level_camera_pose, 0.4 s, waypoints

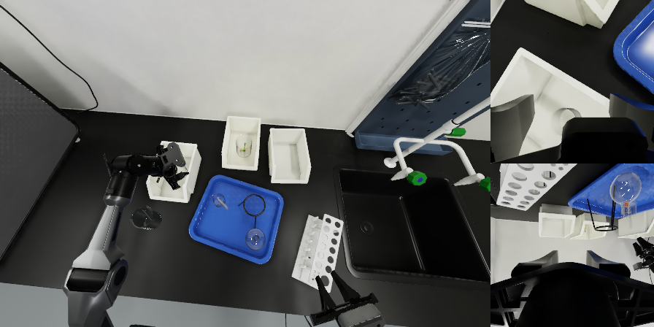R 221 557 -59, -23 42 88, -97 0 -25, 39. L -238 621 305, 37 82 44, 44 27 -86, 73. Camera 776, 1 89 45, 100 -1 0
R555639235477542588403500475039 L440655326537582544544527414073

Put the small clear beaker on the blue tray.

R555639235477541588403500475039 L434659327537582543543526413073
